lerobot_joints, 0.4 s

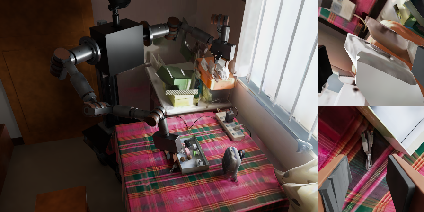R joints -32 80 67 -46 26 84 -81, 674 -203 74, 24 9 -97, 95 20 25, 33. L joints -153 -54 124 -105 -75 131 24, 478 427 344, 0 2 -100, -100 -3 0, 72. Camera 1400 -949 1117, -61 55 -56, 67 74 0
{"right_j1.pos": -32.2, "right_j2.pos": 80.1, "right_j3.pos": 66.7, "right_j4.pos": -45.8, "right_j5.pos": 26.1, "right_j6.pos": 84.2, "right_j7.pos": -80.8, "right_grip.pos": 46, "left_j1.pos": -153.0, "left_j2.pos": -53.8, "left_j3.pos": 124.5, "left_j4.pos": -104.8, "left_j5.pos": -74.6, "left_j6.pos": 130.7, "left_j7.pos": 24.0, "left_grip.pos": 100}

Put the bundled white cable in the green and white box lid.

{"right_j1.pos": -32.5, "right_j2.pos": 79.8, "right_j3.pos": 67.0, "right_j4.pos": -43.3, "right_j5.pos": 26.3, "right_j6.pos": 81.7, "right_j7.pos": -82.9, "right_grip.pos": 43, "left_j1.pos": -153.0, "left_j2.pos": -53.8, "left_j3.pos": 124.5, "left_j4.pos": -104.8, "left_j5.pos": -74.6, "left_j6.pos": 130.7, "left_j7.pos": 24.0, "left_grip.pos": 100}
